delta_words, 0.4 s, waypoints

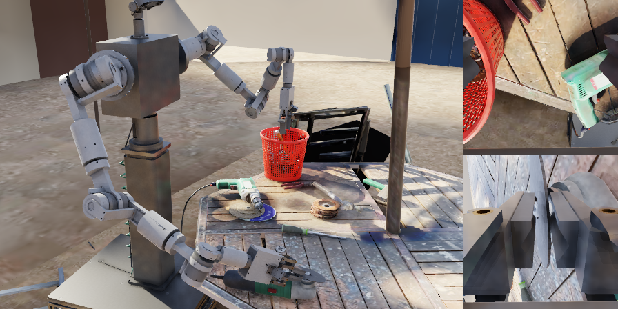R 199 839 1254, 76 49 43, -42 87 -25, 10. L 242 661 2120, -2 100 -3, -36 -3 -93, 74. Camera 948, 0 34 94, 100 0 0

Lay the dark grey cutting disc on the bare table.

R right 4 up 8 away 2 ccw 1 close 10 L right 0 tipaway 0
